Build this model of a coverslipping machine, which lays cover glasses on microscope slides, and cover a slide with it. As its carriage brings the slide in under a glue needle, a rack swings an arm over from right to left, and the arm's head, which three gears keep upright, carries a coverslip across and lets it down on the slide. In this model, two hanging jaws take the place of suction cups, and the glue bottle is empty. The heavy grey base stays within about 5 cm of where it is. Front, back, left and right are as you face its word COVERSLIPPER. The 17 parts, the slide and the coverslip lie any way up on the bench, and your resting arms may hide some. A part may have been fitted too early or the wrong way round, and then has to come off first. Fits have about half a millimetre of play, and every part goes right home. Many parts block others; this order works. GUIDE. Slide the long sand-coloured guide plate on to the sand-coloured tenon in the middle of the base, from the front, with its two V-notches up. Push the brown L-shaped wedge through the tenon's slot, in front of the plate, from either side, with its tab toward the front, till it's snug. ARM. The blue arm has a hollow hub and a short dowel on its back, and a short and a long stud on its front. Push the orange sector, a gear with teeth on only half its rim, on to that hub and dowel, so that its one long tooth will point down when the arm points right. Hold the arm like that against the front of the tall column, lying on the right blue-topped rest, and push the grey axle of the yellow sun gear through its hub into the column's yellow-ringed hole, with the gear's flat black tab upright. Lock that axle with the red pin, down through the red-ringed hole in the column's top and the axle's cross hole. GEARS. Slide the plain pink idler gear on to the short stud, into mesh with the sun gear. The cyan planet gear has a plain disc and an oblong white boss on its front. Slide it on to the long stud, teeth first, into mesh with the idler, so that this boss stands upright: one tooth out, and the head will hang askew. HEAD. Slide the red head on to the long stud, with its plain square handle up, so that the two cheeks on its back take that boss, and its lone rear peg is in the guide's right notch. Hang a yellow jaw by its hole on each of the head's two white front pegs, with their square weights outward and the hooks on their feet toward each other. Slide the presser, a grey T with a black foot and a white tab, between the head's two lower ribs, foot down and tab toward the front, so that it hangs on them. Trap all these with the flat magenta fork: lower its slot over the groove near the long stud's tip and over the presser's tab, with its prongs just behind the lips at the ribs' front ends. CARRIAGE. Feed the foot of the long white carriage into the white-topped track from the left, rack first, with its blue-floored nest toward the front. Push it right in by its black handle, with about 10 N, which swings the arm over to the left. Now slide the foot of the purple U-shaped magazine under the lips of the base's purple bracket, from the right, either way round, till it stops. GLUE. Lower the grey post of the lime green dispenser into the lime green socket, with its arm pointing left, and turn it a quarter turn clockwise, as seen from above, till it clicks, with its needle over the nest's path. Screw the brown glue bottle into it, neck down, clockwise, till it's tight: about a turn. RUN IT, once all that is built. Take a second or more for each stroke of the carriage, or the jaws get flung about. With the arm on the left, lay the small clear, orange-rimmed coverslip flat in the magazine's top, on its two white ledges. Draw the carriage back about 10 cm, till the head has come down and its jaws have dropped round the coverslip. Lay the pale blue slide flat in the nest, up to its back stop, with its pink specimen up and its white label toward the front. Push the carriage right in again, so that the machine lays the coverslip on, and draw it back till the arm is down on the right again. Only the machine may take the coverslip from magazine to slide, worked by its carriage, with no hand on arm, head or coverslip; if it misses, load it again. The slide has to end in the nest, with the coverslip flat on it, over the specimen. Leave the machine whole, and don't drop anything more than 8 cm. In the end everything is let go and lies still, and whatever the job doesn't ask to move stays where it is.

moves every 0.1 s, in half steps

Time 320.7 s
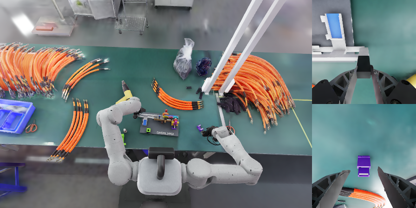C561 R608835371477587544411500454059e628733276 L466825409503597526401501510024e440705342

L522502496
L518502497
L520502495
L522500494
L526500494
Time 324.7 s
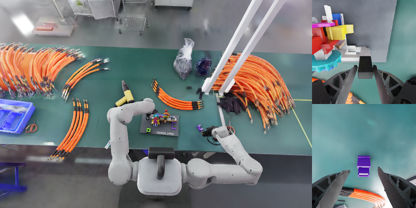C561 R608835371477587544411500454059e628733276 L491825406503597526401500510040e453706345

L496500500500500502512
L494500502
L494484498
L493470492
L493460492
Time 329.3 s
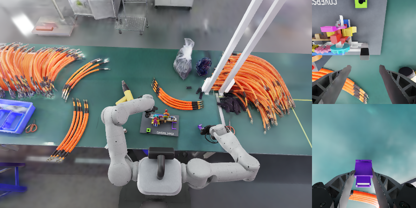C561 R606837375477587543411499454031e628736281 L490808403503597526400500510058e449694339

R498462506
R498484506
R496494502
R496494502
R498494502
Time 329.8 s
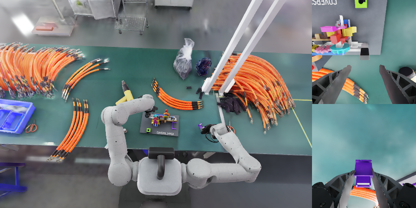C561 R606834375477587544411500454031e628735279 L490808403503597526400500510058e449694339

R500496502
hold
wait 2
R494500504e500502502
R475500518504502504490e499504510
R448502532509504507490e497508520
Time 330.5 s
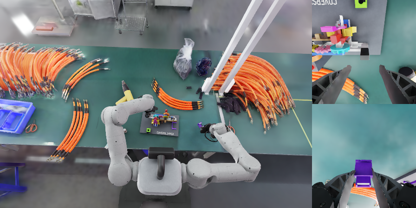C561 R603833378477585546410499456031e628735281 L490808403503597526400500510058e449694339

R425498545513504511490e496512530
R407496553515506513490e493514541
R397496553515510513490e489516547
R391496550513512515490e488516553
R393498544509516515490e484512559
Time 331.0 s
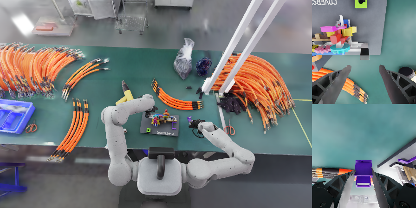C561 R579832392473576560406493466031e625738291 L490808403503597526400500510058e449694339

R400502531505520512490e480510564
R407506516499522508490e476506564
R420514500494524504490e474504562
R433518487490524501490e472500560
R452526471486524497490e470496556
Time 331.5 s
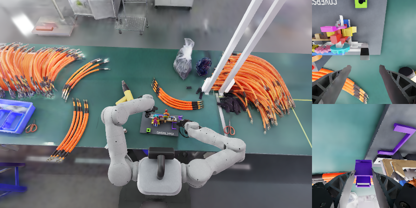C561 R560835393484577562401488489031e619740307 L490808403503597526400500510058e449694339

R467526462485524493490e470494552
R479528453483522489490e471492546
R489524451483518487490e473492540
R497518456485514489490e478492532
R501514464489510491490e484492523
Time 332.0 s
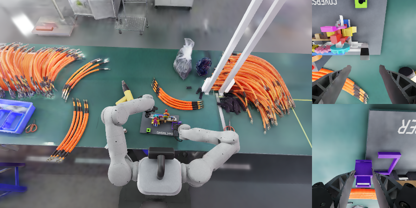C561 R558841382503586551400498509031e613738317 L490808403503597526400500510058e449694339

R503508480496506494490e489496515
R499504492e494498506
hold
hold
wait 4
R496500498
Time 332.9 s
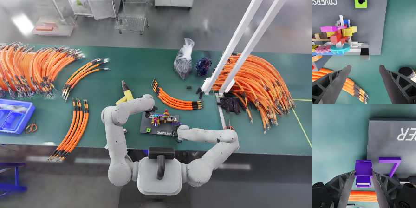C561 R558842380505586550401499511031e612737319 L490808403503597526400500510058e449694339

R494500498
R492500501
R492500501
R492500501
R492502501500498500490
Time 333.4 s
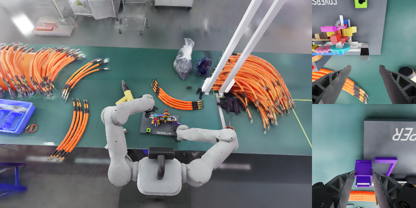C561 R556841380505586550401500510031e611737320 L490808403503597526400500510058e449694339

R494502500
hold
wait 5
R498502500
R496500500
R494500500
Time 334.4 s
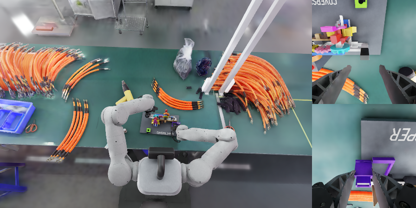C561 R555841380504586550400499509031e611738320 L490808403503597526400500510058e449694339

R494500500
R496500500
R496502500
R494502500
hold
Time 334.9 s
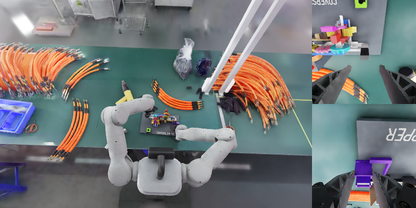C561 R554842380505586550400500509031e610738321 L490808403503597526400500510058e449694339

R500500500
hold
R500498500
R502496498
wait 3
R494498500
R486500503
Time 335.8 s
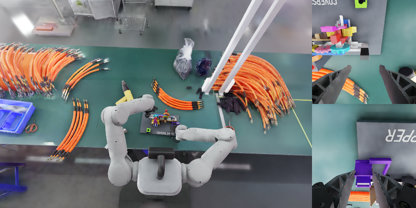C561 R553841380505586550400500510031e610738321 L490808403503597526400500510058e449694339

R486500503
R484498503
R484498503
R482498503
R486500503
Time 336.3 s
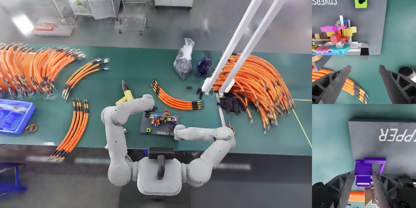C561 R551841380505586550400500510031e608738323 L490808403503597526400500510058e449694339

R486500501
R488500501
R488500503
R488500503
R490500501
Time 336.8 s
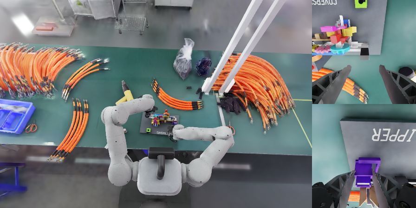C561 R548841381505586550400500509031e607739324 L490808403503597526400500510058e449694339

R490500501
R490500503
R490500503
R492500501
R492500501
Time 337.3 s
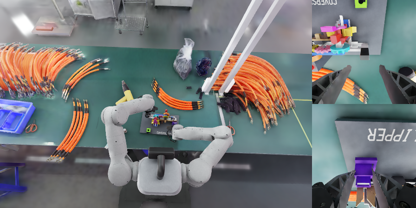C561 R547841381505586550400500509031e606739325 L490808403503597526400500510058e449694339

R490500503
R490500503
R492500501
R492498501
R492498501
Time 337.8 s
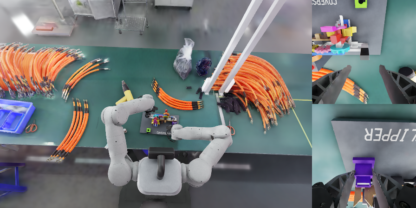C561 R546841381505586550400500510031e605740326 L490808403503597526400500510058e449694339

R492500501
R494500500
R494498500
R494498500
R494498500
R494498500
R494500500
R498498500500500500523
R502498500500500500523
R502498500500500500519
R506500500
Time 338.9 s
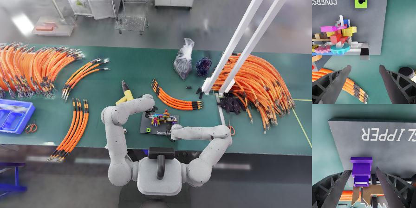C561 R545841381504586550400499510053e605739326 L490808403503597526400500510058e449694339

R507488491
R507474483
R503466480
R501466480
R503466488
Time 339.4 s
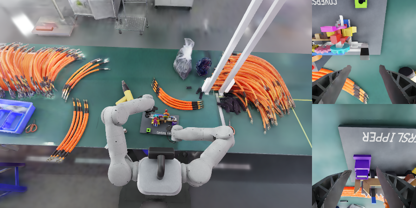C561 R545834377505586550400500509053e607737324 L490808403503597526400500510058e449694339

R504468494
R504468496
R504470494
R506468496500500498506
R504468494500500498506
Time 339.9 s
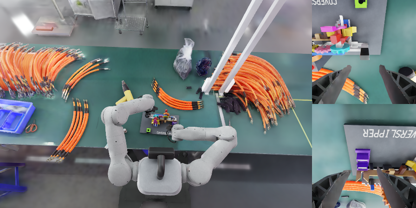C561 R545826375505586550400500509057e609733322 L490808403503597526400500510058e449694339

R504480498
R504494500
R506502500
R506502500
R506500500
R506500500
R504500500
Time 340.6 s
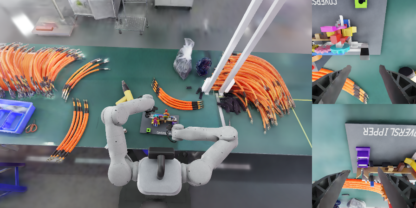C561 R545825375505586550400500509058e610732322 L490808403503597526400500510058e449694339

hold
hold
L497506486498510504500e504496500
L489520451489534517500e518490497
L468532408476558534500e534482494
L436532384467568544500e545478491
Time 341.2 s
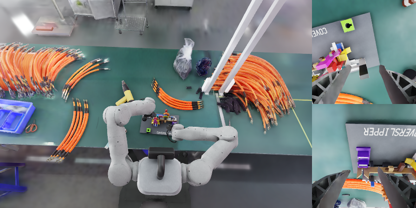C561 R545825375505586550400500510058e610732322 L485813390493599514409487540058e453692339

L408518382461562551500e547476487
L401502403465548549500e541480487
L432494443478530532500e528488492
L470496478493512513500e512494495
L494498496
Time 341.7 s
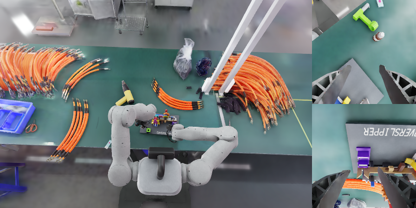C561 R545825375505586550400500510058e610732322 L468813373467594500431476569058e461689337

hold
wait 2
L485522481493508511500e519514509
L447572433478532532500e556548526
L411614380461560551500e593590538
L401620350450574558500e613618532
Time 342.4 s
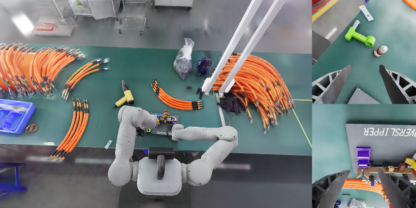C561 R545825375505586550400500510058e610732322 L455828359443582499462475589058e471698341

L418596363451572549500e605618515
L451560407466552530500e572584503
L481526455485522511500e530538498
L495506488496504502500
hold
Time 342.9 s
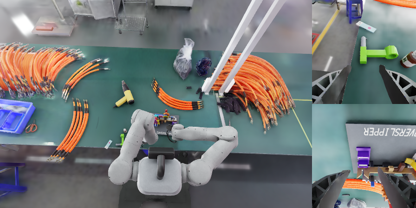C561 R545825375505586550400500510058e610732322 L446838343429571503493490599058e485714342

hold
hold
L484516499500500500477
L470530500500500500477
L468532496498500500480
L474528496498498500491
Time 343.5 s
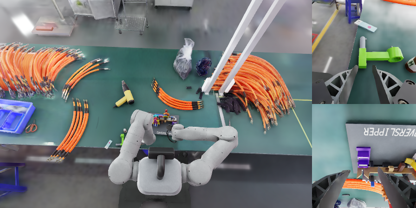C561 R545825375505586550400500510058e610732322 L441843344429571503494490599031e483717344

L480522497
L486516497
L492510497
L494508498e484510507
L496506500e486506505
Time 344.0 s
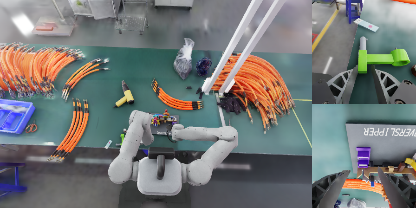C561 R545825375505586550400500510058e610732322 L438846344429570502493490599029e480721345

L500504498
L500502500500500500472
L500500498500500500472
L500500498500500500485
L500500498500500500485
L500500498500500500485
L500496498
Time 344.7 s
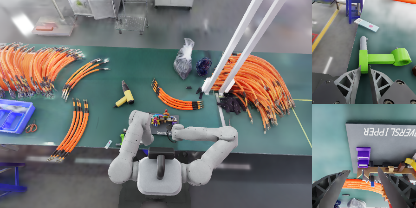C561 R545825375505586550400500510058e610732322 L438846343429570502493490599016e480720345

L502492500
L502454502
L500420502
L499402508
L499400508
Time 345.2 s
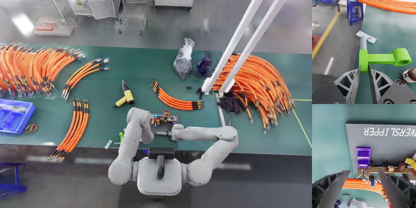C561 R545825375505586550400500510058e610732322 L438831342429570502493491599016e479707343

L501440508
L501480508
hold
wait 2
L504500502502498496490e490494501
L520504503511490483490e466480500
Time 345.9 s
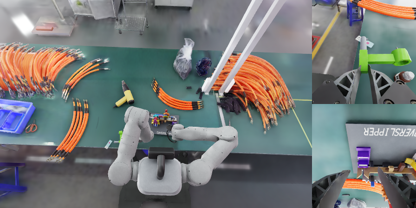C561 R545825375505586550400500510058e610732322 L439826343431573502491488599016e475699340

L543504509522478466490e434464499
L562494520529470456490e405450491
L575478535539464451490e386446480
L579460545543458449490e378450468
L572444549543458451490e379458460
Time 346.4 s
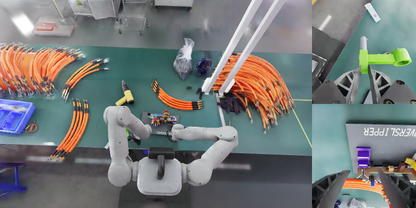C561 R545825375505586550400500510058e610732322 L457822351463592514454469584016e452689336

L558438550539460459490e393468455
L541442539530468470490e415482462
L524462524519480481490e448490474
L511484509507492491490e479496487
L502496502
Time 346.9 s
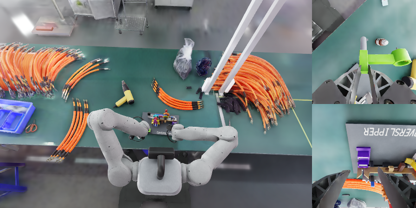C561 R545825375505586550400500510058e610732322 L464812358477594525433466566016e436685330

hold
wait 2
L504502504502500498490e498504502
L519508511508500493490e493514509
L538518521515500487490e489530519
L554524524521498479490e484544525
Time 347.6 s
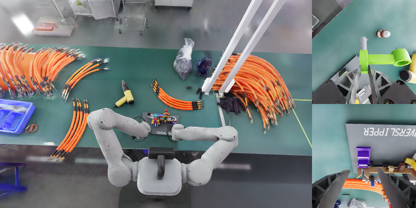C561 R545825375505586550400500510058e610732322 L469814362484592534431465563016e434689332

L564526526524496472490e478556528
L568524525526492468490e474568530
L566520523524484466490e472576528
L559516518524478464490e472580524
L549510517523472462490e471582518
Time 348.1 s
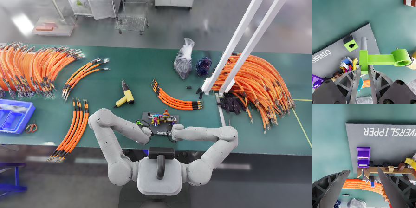C561 R545825375505586550400500510058e610732322 L486816372504581558414474543016e428706338

L533510508517468463490e471580510
L518508503514468465490e472574504
L508508499510468469490e476566500
L500508496506470474490e482556497
L496508494505478482490e486542497
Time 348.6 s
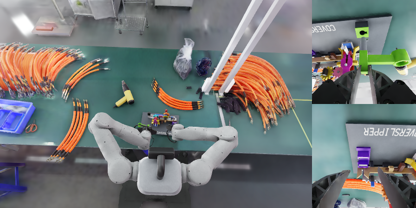C561 R545825375505586550400500510058e610732322 L489816374507571570401496514016e422721339

L496508494501488490490e492526499
L500506494500494496490e498512500
hold
L504502498
hold
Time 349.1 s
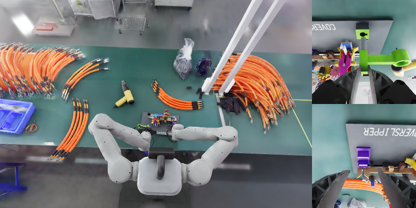C561 R545825375505586550400500510058e610732322 L489817373506571570400499510016e421724339

hold
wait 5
L500504500
L500510500
L500514498498500500490
L500514498
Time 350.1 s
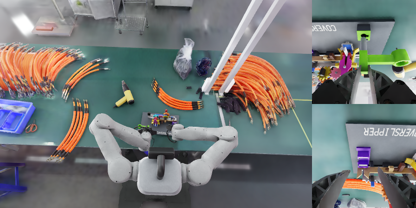C561 R545825375505586550400500510058e610732322 L489819373506571570400499510016e422725339

L500510498
L500504498
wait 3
L498502500
L496502500
L496504500
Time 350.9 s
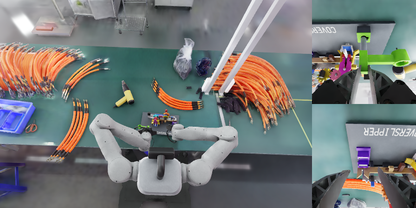C561 R545825375505586550400500510058e610732322 L489820373506571570400499510016e422726339

L498506500
L500506500
L500508500
L500508500
L500508500
